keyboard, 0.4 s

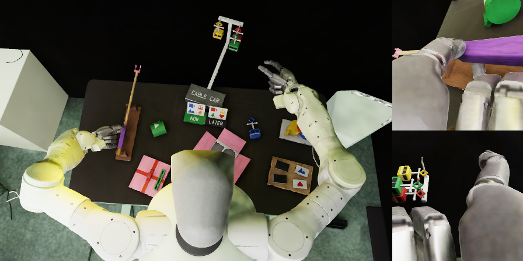R 256 1036 645, -88 4 48, -36 -70 -61, 95, tips -45 -43 203, -47 -153 202, -15 -76 100, 4 -80 92, 22 -87 79. L -341 1222 456, 91 13 39, -12 99 -5, 17, tips -31 91 192, -31 116 192, -12 79 98, 5 80 91, 25 86 80. Camera 1310, -1 94 34, 100 1 0

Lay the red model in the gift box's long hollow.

L> r4 s1 x17
